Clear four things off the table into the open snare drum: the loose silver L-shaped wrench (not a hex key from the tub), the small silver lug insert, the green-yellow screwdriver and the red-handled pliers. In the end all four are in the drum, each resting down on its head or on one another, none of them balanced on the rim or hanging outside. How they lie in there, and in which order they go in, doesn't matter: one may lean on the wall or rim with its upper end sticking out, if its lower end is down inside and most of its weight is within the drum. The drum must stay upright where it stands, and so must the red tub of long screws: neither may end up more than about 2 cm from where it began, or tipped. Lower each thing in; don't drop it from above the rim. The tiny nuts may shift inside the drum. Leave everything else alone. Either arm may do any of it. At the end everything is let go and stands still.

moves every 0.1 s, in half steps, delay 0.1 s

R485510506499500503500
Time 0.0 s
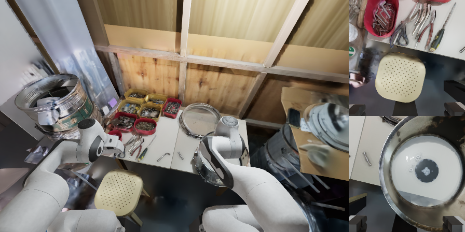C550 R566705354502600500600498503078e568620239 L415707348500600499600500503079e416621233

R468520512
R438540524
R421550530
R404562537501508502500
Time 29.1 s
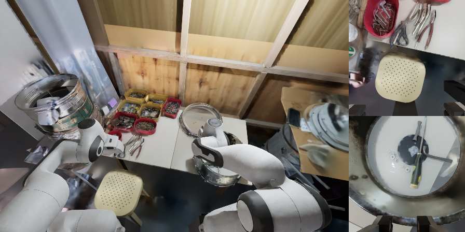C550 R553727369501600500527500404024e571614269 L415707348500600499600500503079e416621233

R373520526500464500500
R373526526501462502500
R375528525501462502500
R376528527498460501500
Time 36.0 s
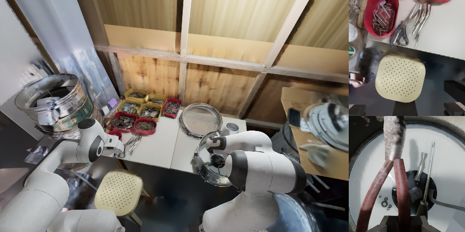C550 R587751376501600499525499403012e571618296 L415707348500600499600500503079e416621233

R499582503
R499564503
R500554504
R499538503
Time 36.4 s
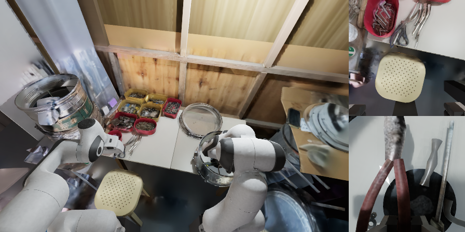C550 R588768376501600499525499403012e569625312 L415707348500600499600500503079e416621233

R501530502
R500512500501502502517
R499500503501502502517
R499494503503500501516
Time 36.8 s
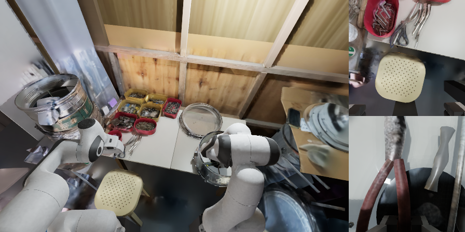C550 R588774376500600499524499403021e569629318 L415707348500600499600500503079e416621233

R497496499
R498498496
R498498496
hold
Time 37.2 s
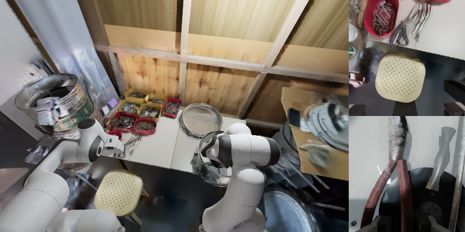C550 R587773377500600500525500403027e569628317 L415707348500600499600500503079e416621233

hold
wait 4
R500484500
R500468500
R498436496
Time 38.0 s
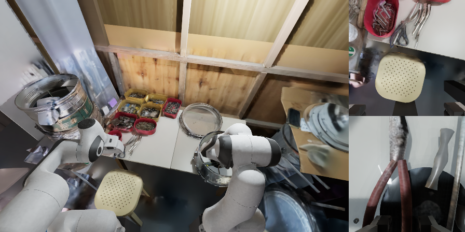C550 R587771377500600501525501403027e570627315 L415707348500600499600500503079e416621233

R497418495
R495394491
R495384487
R492378481
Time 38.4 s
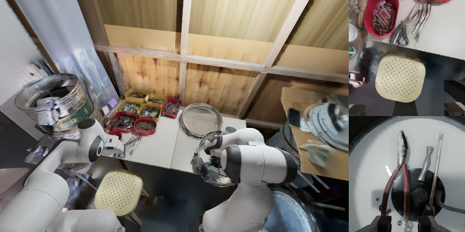C550 R586749376500600501525501403027e571618294 L415707348500600499600500503079e416621233

R491382478
R489398479
R490410481
R491430482
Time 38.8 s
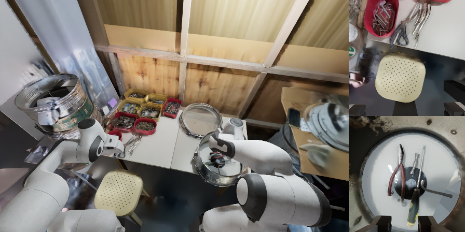C550 R584728372499600501525501403027e574614273 L415707348500600499600500503079e416621233

R493440483
R495462487
R498474492
R501490497
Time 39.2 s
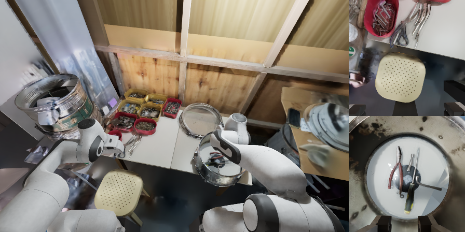C550 R582717369499600501525501403027e575615261 L415707348500600499600500503079e416621233

R502496499
hold
hold
hold
hold
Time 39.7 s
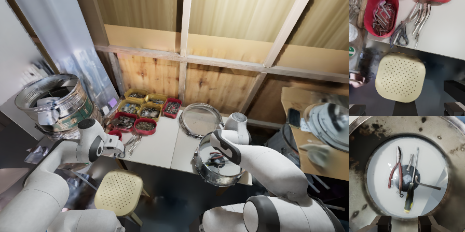C550 R582716369500600501525501403027e575615261 L415707348500600499600500503079e416621233

hold
hold
hold
hold
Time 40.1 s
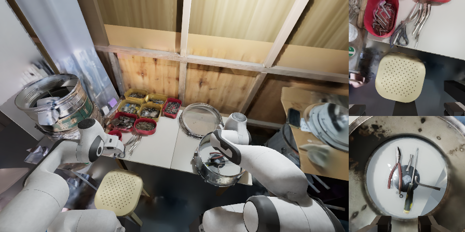C550 R582716369500600500525500403027e575615261 L415707348500600499600500503079e416621233

hold
hold
hold
hold
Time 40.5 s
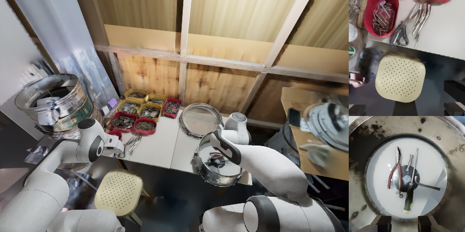C550 R582716369500600500525500403027e575615261 L415707348500600499600500503079e416621233

hold
hold
hold
hold
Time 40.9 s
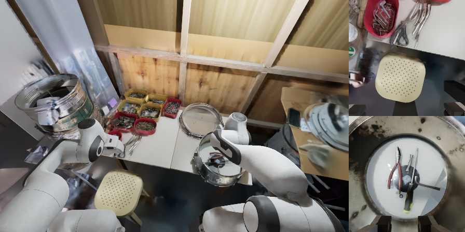C550 R582716369500600500525500403027e575615261 L415707348500600499600500503079e416621233

done
